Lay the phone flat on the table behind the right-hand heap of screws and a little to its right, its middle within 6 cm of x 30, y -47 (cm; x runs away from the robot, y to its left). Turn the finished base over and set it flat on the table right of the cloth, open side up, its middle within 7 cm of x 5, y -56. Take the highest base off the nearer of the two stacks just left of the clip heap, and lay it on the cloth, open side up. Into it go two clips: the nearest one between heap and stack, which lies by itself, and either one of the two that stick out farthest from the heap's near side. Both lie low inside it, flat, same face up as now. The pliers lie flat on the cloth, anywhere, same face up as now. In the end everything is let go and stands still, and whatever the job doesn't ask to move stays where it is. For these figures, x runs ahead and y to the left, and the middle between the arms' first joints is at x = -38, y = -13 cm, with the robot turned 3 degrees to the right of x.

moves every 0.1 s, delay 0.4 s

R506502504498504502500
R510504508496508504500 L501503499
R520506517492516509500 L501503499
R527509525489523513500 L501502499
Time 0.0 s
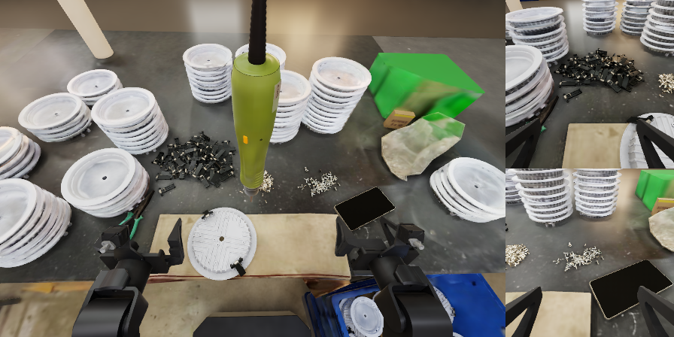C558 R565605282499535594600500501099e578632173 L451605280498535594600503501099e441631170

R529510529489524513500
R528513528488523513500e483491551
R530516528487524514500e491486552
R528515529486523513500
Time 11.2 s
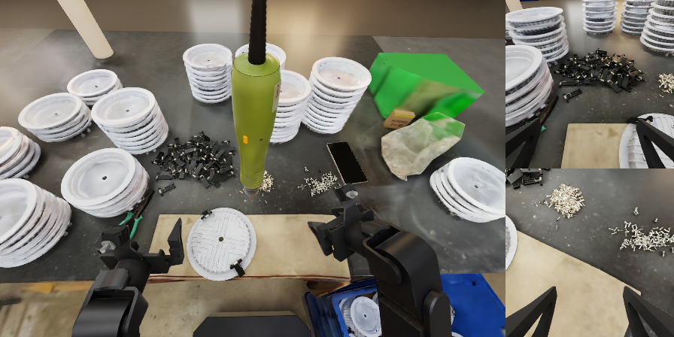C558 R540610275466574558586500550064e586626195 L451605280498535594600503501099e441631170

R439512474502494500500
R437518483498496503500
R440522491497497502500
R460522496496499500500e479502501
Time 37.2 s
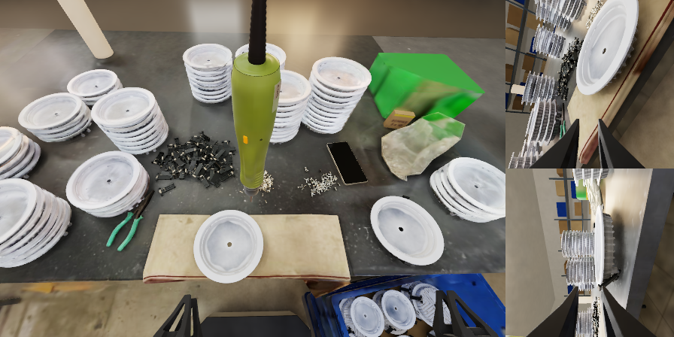C558 R609620247501501600500600499023e605607122 L466618246507543590554574460031e404613155

L427499555485487483514
L428499552485486484519
L430499551486486484513
L447507538488489487511
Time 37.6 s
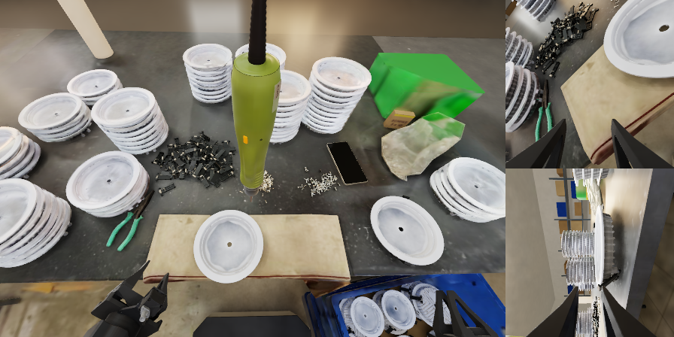C558 R609620247501501600500600499023e605607122 L445618263513561578580540455056e395605163

L456513529490490492506
L477515514492494494500
L486511509496495498500
L495503505
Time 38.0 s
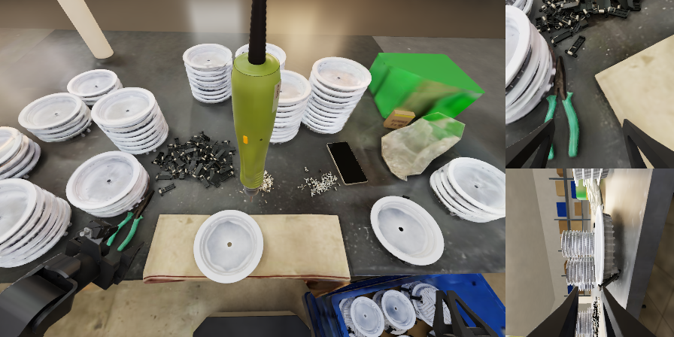C558 R609620247501501600500600499023e605607122 L426620277518571568591514461073e391600171

L500498504
L501495504
L500494504
L500494504
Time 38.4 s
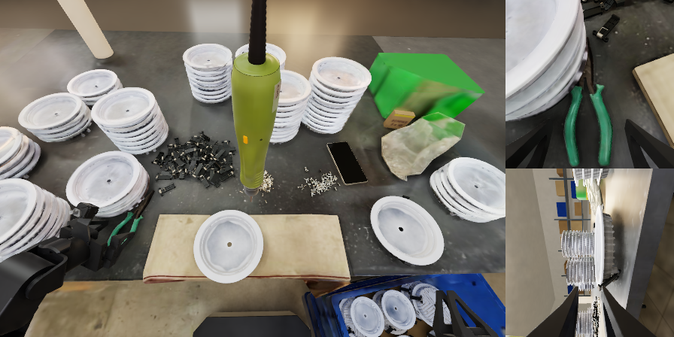C558 R609620247501501600500600499023e605607122 L419627280518576562594505466075e390600174

L500494504
L500494504
L500496503
hold
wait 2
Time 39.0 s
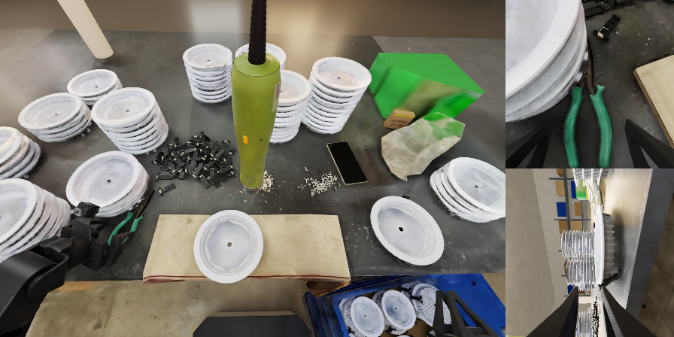C558 R609620247501501600500600499023e605607122 L419626280518575563594506466075e390600175

L500507501499500499500
L500512502498499499500
L499516502497499499500
L501513502497499498500
L499509501
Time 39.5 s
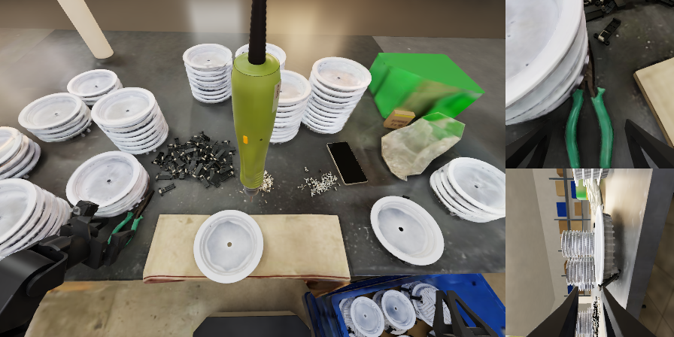C558 R609620247501501600500600499023e605607122 L419627281518576563594505466075e391600176

L499508501
L500509500498499499500
L499508499
L501506500
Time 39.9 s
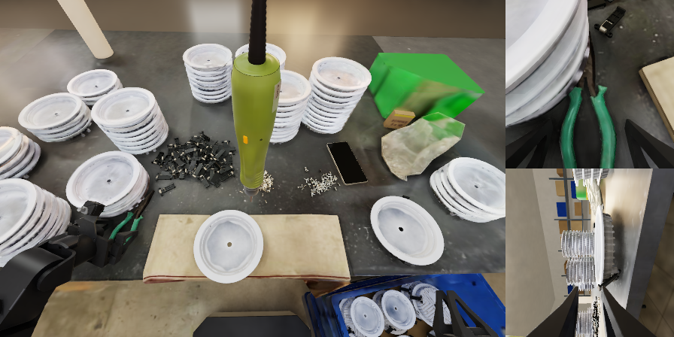C558 R609620247501501600500600499023e605607122 L419631281519577561594502467075e392601176

L500505500499500499500
L499506499
L499506500
L499506499
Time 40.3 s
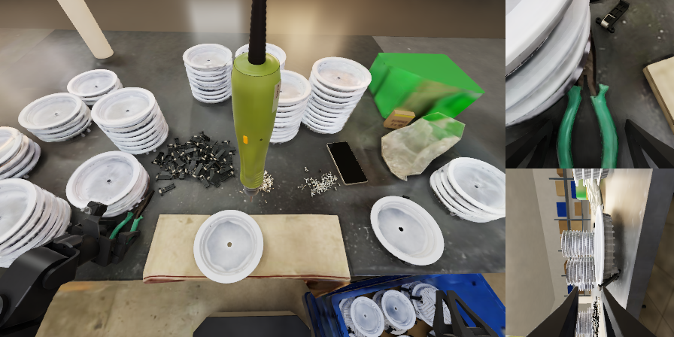C558 R609620247501501600500600499023e605607122 L420633281520578560595501468075e392602177

L499506499
L499506498498499500460
L499506498498499500460
L499505498498499500460
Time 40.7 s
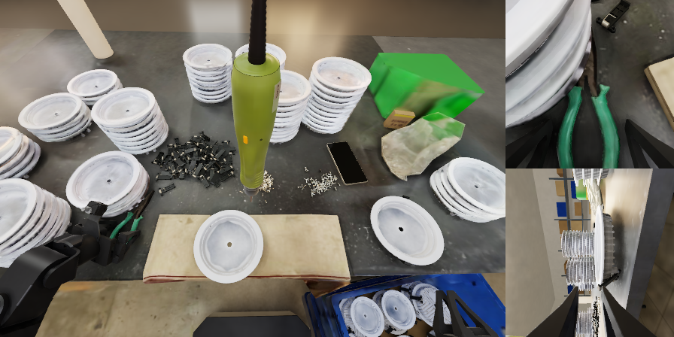C558 R609620247501501600500600499023e605607122 L419633282520578560595501468076e392602177

L499505498499499500460
L499505498499500500460
L499505498499500500460
L498504498
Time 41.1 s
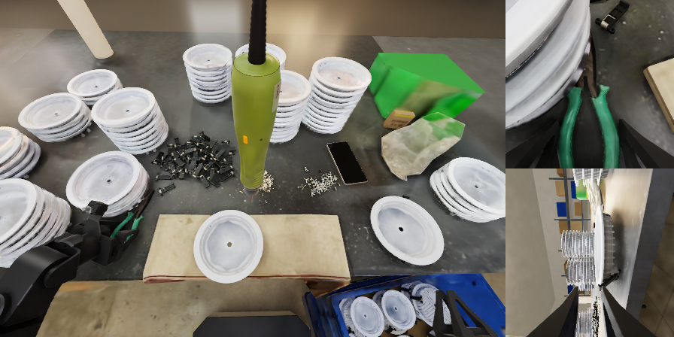C558 R609620247501501600500600499023e605607122 L420633282520578560595500468061e393602177

L498505498
L498505498
L498505498
L498505498
L498505498
L498505498
L498505498
L499500496499500501490
L499496494500501502490
L503492487501504504490
L505487481503506505490
L507481477504508506490
L507475479506508507490
L516466484508509505490
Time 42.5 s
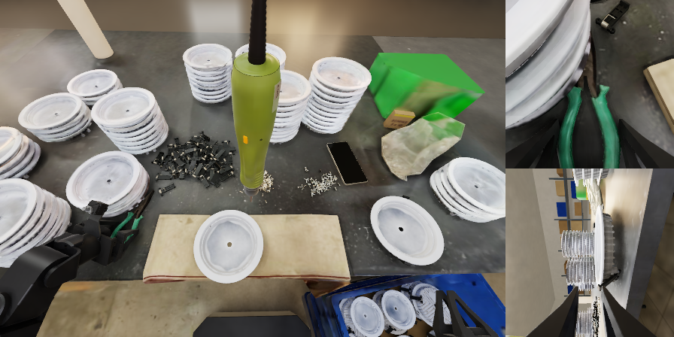C558 R609620247501501600500600499023e605607122 L421633280520578559594501466061e392601175

L526464484508511503490
L544475485504513500490
L556485484501514498490
L560494486499514496490
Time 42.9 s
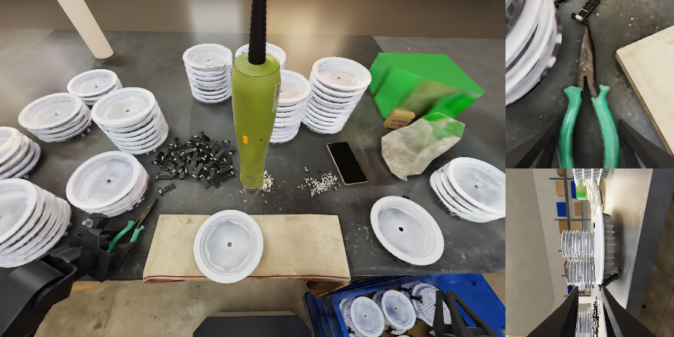C558 R609620247501501600500600499023e605607122 L427626273522577560589509456061e390600172

L558493490500512495490
L534498496499506497490
L518507497498503498490
L505509499498500499490
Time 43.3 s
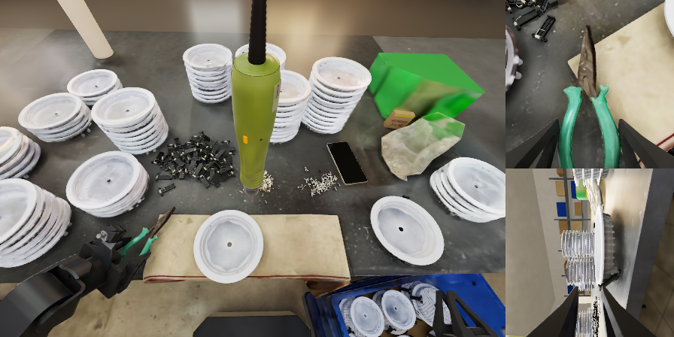C558 R609620247501501600500600499023e605607122 L443625267531578554582506443061e392601172

L501508501498499499490
L500503501
hold
L500498500501500500514
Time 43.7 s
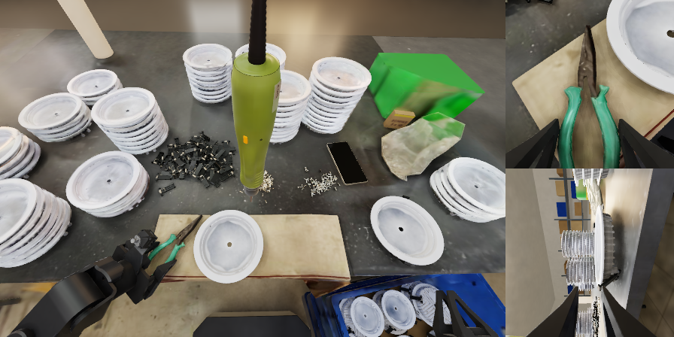C558 R609620247501501600500600499023e605607122 L452628266537579549579501439061e396606175

L500497500501500500512
L501498499500500500511
L500498499
L500498500
